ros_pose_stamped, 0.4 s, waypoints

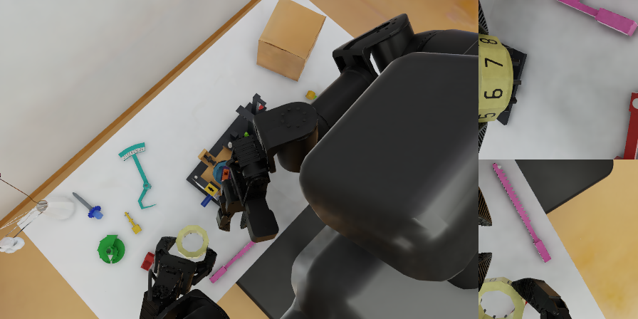R 150 123 233, -24 41 -88, 53 82 23, 28. L 199 226 164, 24 -43 -87, 88 48 0, 80. Camera 140 119 1049, 14 -14 -98, -70 -71 0
right_pose: {position: {x: 0.1499, y: 0.1233, z: 0.2327}, orientation: {x: -0.252, y: -0.936, z: -0.169, w: 0.176}}
right_gripper: {position: 0.0285}
left_pose: {position: {x: 0.1994, y: 0.2263, z: 0.1639}, orientation: {x: 0.492, y: 0.833, z: -0.129, w: 0.218}}
left_gripper: {position: 0.0799}

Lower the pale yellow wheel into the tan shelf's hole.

right_pose: {position: {x: 0.1493, y: 0.1241, z: 0.2327}, orientation: {x: -0.251, y: -0.936, z: -0.170, w: 0.176}}
right_gripper: {position: 0.0294}
left_pose: {position: {x: 0.1489, y: 0.1776, z: 0.1678}, orientation: {x: 0.548, y: 0.799, z: -0.103, w: 0.225}}
left_gripper: {position: 0.0615}
